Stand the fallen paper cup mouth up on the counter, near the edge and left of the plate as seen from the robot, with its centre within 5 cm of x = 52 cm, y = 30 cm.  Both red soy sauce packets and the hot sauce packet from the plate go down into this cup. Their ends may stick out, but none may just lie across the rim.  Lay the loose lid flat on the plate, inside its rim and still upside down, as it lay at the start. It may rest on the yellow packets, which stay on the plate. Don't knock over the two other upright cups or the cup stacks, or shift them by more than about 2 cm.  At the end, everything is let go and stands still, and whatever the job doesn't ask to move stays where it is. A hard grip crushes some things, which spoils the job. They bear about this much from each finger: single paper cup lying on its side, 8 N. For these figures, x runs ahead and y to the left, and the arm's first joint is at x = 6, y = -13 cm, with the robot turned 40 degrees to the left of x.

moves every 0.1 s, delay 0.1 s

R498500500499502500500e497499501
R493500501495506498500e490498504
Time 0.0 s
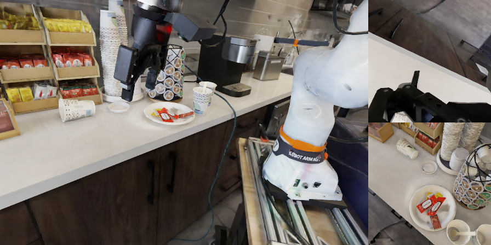C528 R478541351482598505465499406088e603441361

R485500504490513496500e478496509
R474500508484521494500e463495514
R463501513478529491500e446494520
R453506521475537487500e431496523
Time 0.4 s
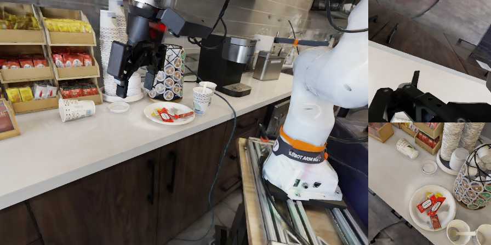C528 R474541354484599496449488415088e597440364

R444512531473543483500e417501525
R436520544472549481500e406508525
R431528557473553479500e398517523
R428536572476556478500e394527520
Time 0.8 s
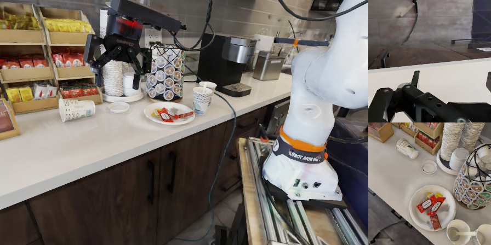C528 R459545367491596473414479453088e577441371

R428542585480557477500e393537516
R429544595485557478500e395547511
R432543600490555480500e399556506
R436538601495551482500e406564501
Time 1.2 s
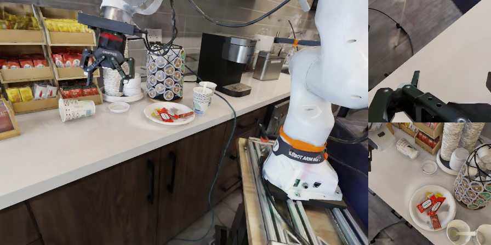C528 R442558396488591460401494515088e550451375

R440531595500546484500e414570497
R442523585504540486500e423573493
R443515570508534488500e432575490
R444509552510527490500e441575488
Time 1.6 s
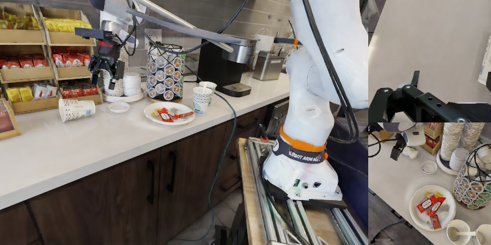C528 R427565425482593467419505558088e529467375

R446506534511521491500e450573487
R450505517512515492500e459569488
R455507504511511492500e467563490
R462508494510507493500e475554493
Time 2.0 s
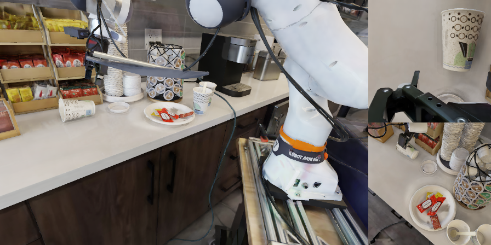C528 R413565434482596480432502573088e517483371

R471509491508504494500e481544496
R481507492505503495500e488532500
R490504496503502496500e492521503
R495501499501501497500
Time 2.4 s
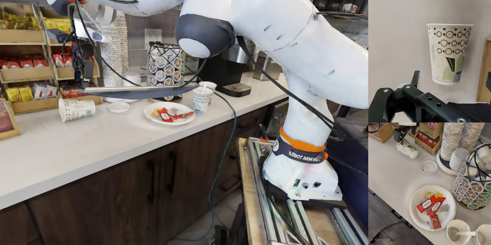C528 R406568431485598489434499575088e513493368

R498498500
R499497499
R499497498498501499500
R499497497497501499500
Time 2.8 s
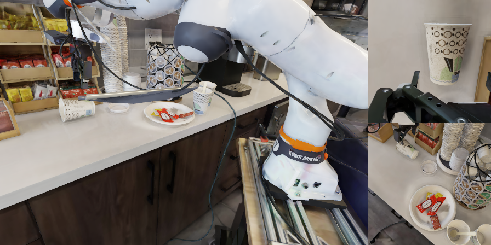C528 R406568431486598490434499576088e512495368

R499498498
hold
hold
hold
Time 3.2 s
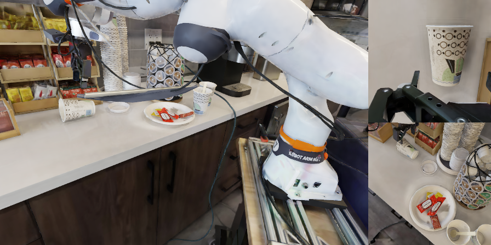C528 R406568431487598488435500576088e512495369

hold
hold
hold
hold
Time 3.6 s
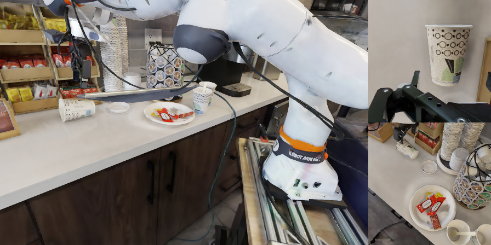C528 R405568431487598488435500576088e512496369

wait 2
R500508501501500501500
R499516502502500503500
R498535505505500506500
R498552508508500509500
R500564506507499507500
R504568504506498505500
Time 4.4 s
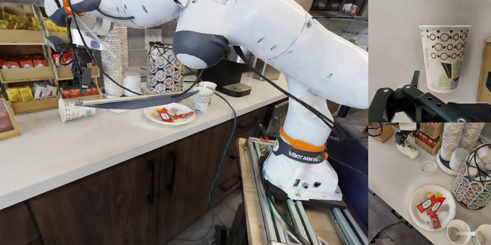C528 R404579433481598491436495577088e511500367

R503559502505498503490
R501548502504498503490
R497532499503498503491
R494520497503498503500
